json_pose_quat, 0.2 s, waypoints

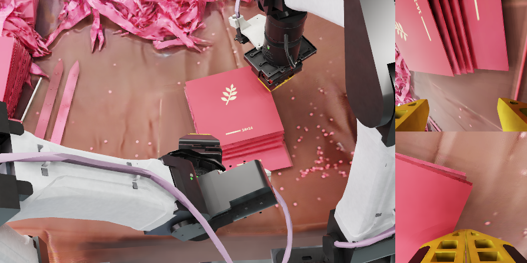R 326 -170 51, 1 -5 -100, 50 -86 4, 0. L 173 -22 54, 70 -7 -71, -71 8 -70, 61. Camera -126 -6 724, 47 -3 -88, -7 -100 -1
{"right": {"position": [0.326, -0.170, 0.051], "rotation": [0.023, 0.965, 0.261, -0.001], "gripper": 0.000}, "left": {"position": [0.173, -0.022, 0.054], "rotation": [0.258, -0.617, 0.689, -0.279], "gripper": 0.061}}

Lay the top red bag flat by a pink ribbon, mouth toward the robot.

{"right": {"position": [0.329, -0.171, 0.048], "rotation": [0.020, 0.965, 0.263, 0.003]}, "left": {"gripper": 0.060}}
